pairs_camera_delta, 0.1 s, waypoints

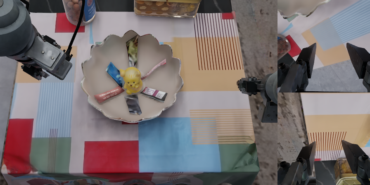R 279 -24 800, -8 -8 99, -100 6 -8, 43. L -217 -67 778, 0 13 99, -50 86 -11, 47. Camera 868, 2 -39 -92

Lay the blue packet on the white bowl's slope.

done
